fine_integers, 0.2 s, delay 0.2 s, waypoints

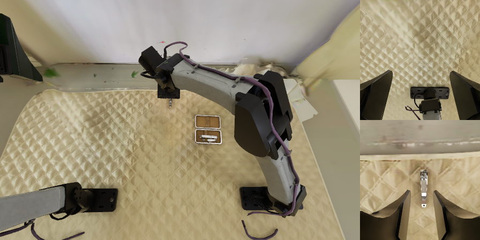R 396 38 32, 48 1 -88, -4 -100 -3, 34. L 276 359 308, 48 0 -88, 1 -100 0, 87. Camera 60 0 563, 39 -1 -92, -1 -100 1
39581,3821,3196,-30216,698,-7785,3392,27572,35915,30824,30430,117,7690,8700

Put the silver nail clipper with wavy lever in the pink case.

39629,3690,2604,-30415,869,-8138,3420,27564,35910,30833,30426,116,7693,8700
